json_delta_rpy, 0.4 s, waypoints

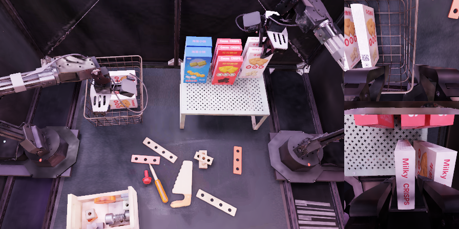R 282 -291 291, -1 16 -99, 100 2 -1, 29. L 126 249 167, -1 1 -100, -100 -9 1, 39. Camera -293 8 957, 44 0 -90, 2 -100 1

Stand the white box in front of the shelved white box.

{"right": {"position": {"x": -1.3, "y": 0.4, "z": 4.0}, "rotation": {"roll": 0.3, "pitch": -0.4, "yaw": 0.0}}, "left": {"position": {"x": 22.3, "y": -0.3, "z": -5.5}, "rotation": {"roll": -0.1, "pitch": -0.1, "yaw": 0.2}, "grip": 0.69}}
